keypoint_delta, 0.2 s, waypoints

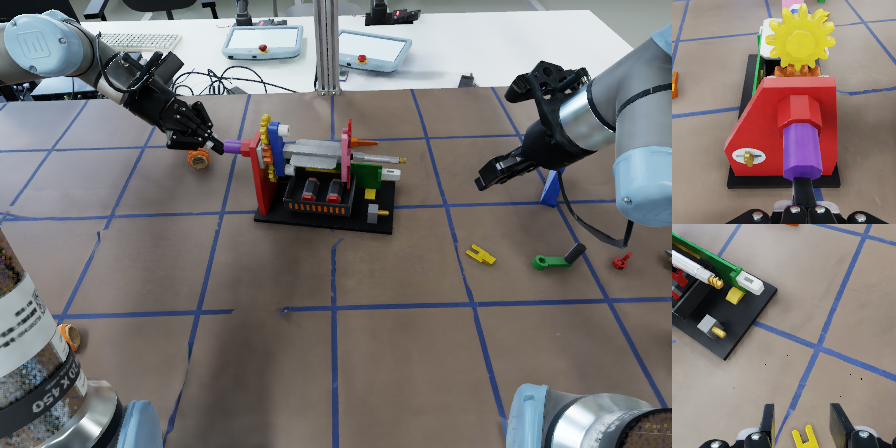R 248 438 467, -28 88 38, 89 9 45, 42. L -238 467 601, 73 67 -12, -17 0 -99, 0. Camera 612, -2 76 65, 100 2 0

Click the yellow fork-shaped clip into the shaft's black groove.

R551582445488492500467485517 L500500500499500496501500505
